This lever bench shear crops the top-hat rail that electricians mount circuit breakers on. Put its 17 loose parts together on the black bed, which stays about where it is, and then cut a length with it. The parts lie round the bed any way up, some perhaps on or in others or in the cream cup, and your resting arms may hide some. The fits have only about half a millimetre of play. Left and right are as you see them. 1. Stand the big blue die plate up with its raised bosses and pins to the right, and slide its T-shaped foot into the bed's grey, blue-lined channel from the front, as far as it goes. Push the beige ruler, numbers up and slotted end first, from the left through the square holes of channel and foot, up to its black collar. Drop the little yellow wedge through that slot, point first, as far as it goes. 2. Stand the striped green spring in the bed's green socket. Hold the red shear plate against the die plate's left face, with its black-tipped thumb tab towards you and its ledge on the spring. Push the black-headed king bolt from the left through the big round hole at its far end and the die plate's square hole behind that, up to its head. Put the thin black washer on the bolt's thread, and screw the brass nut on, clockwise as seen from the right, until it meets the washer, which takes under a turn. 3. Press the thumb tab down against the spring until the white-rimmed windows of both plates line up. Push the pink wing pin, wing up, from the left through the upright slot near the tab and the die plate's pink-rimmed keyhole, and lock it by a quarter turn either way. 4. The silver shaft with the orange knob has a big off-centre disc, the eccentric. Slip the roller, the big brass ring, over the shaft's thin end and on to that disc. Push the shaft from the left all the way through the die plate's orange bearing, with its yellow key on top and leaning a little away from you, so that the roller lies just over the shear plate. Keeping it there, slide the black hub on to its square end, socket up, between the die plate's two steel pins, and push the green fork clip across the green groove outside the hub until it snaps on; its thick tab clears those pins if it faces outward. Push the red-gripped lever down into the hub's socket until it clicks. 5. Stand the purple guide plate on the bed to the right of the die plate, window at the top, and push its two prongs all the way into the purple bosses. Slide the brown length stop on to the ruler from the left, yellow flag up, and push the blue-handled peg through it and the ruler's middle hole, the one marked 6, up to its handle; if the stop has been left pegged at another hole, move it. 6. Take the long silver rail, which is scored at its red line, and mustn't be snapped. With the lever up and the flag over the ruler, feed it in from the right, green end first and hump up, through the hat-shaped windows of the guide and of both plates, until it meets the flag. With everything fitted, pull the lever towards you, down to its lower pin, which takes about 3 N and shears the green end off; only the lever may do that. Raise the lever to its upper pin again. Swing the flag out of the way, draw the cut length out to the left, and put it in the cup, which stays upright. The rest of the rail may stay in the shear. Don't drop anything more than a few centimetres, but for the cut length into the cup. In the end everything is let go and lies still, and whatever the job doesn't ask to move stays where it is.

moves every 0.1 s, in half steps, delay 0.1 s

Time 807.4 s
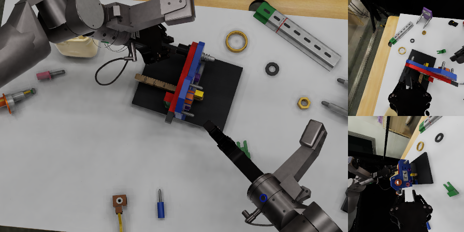C579 R516745293447549569545586474027e572697172 L495747332559581507516496401013e402666272

R550504541491500465500 L491514507473480482495
R551506545491498465505 L493516507473478482495
R550506549493498465505 L493516507473478482500e512532488
R550510551491498465506 L495516505473478482495
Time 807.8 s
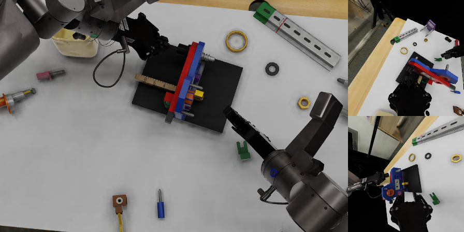C579 R527747302462566565565569468030e572701181 L494749334569573502529475407002e403671270

R546514550491498465500 L495516505471478482500
R544514552491498467500 L497514505471478484500
R539516549491498465500 L497514507473478484500
R539516549491498465500 L500512502473480482500
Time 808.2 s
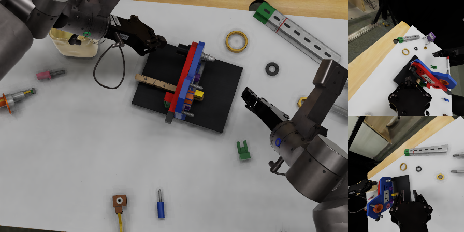C579 R538752311481579558581546464033e572704195 L493751335578563500538454420000e406676269

R533516548489498467500 L500512500471478482500
R531520544489498465500 L504510499471478482500
R524518539491498467500 L506508497475480483500
R510512525495498480500 L504506497484488490500
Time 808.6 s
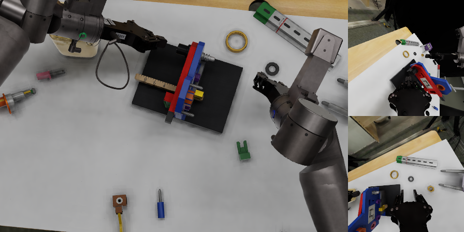C579 R545756319501586552590522462033e570705208 L494752336585552502542434437000e409679267

R507514519493498483500e474504532 L513504494491494495500
R512518516493498477500e468504533 L525500490493496495500
R505516518493498479500 L529500488493496495500
R499510508496498488500 L517502492
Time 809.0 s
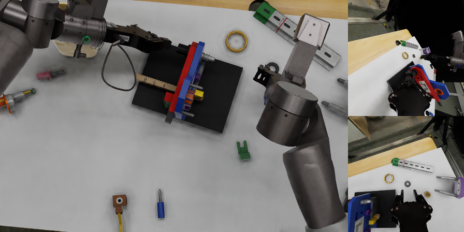C579 R547759322513587548592507463033e566706215 L497753335587550503542430442000e410681266

R499508506497500494500 L507500495
R503512506 L501500496
R501514508499500494500
R501514506499498494500e485502506
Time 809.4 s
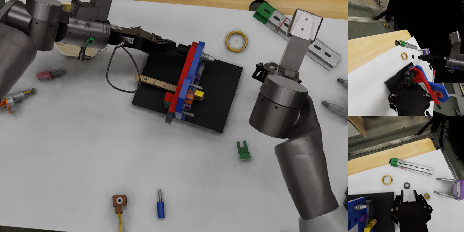C579 R548761324516587547593503462033e564706218 L498753334587549502542430442000e411682266

R499514504497498496500e483502507
R501514504497500496500
R501508504
R496504503
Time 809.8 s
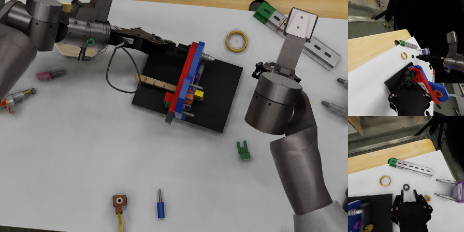C579 R549763325518587546593500463033e562706219 L498753334587549502542429443000e410682266

hold
hold
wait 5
R498504502500508500500
R497510505500514500500
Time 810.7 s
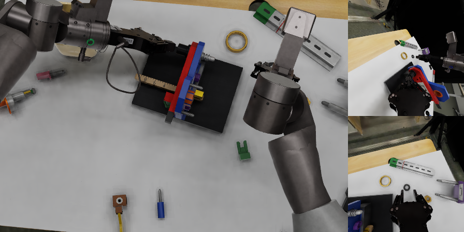C579 R548764325519587546592500461033e561706220 L498753334587549502542429443000e410682266

R497512505500516500500
R499510504500514500500
R501510506500512500500
R503512506500512500500
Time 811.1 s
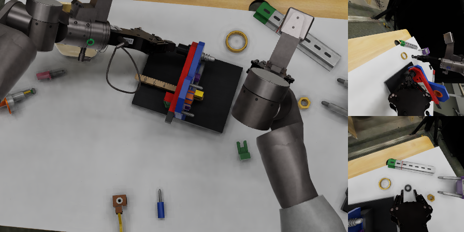C579 R547766326524587544588500452033e557706221 L498753334587549502542429443000e410682266

R503514506500510500500
R501514506500510500500
R503506504500506500500
R503506504
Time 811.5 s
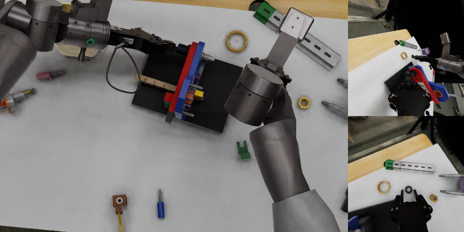C579 R547768327526587543585500447033e555705223 L498753334587549502542429443000e410682266

R507510505
R507512507
R507512505
R505508503
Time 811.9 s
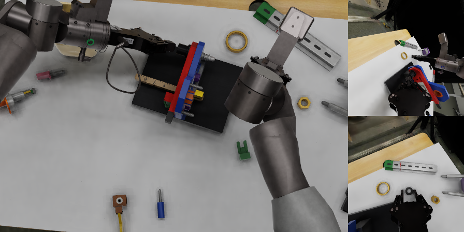C579 R548770329526587543585501447033e555705224 L498753334587549502542429443000e410682266

R504506501
R504504501e513496508
R504506501e513496508
R506506499
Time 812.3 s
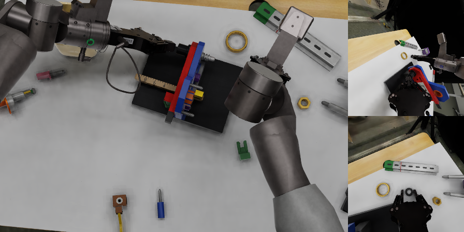C579 R548771329526586543585501447033e555705225 L498753334587549502542429443000e410682266

R506508497
R500500500
hold
hold
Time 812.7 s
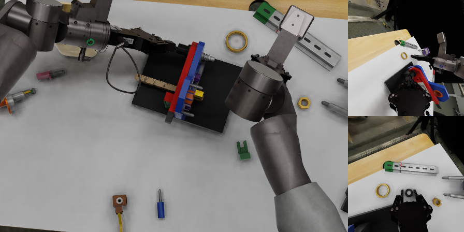C579 R548771330526586543585501447033e556705226 L498753334587549502542429443000e410682266

hold
hold
R500502500502500500467
R500502500502500500467
R502502500500500500474
